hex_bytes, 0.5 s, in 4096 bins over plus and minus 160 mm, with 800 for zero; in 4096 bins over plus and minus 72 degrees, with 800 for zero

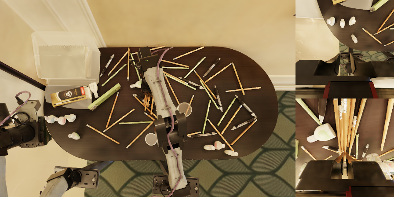R 8 782 215, 2 100 -3, 99 -2 -11, 6. L -397 649 8, -1 97 25, 100 0 5, 36. Camera 822, 0 97 24, 100 0 0

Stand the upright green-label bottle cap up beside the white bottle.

89171F85281E833841FFF800800800800800800940
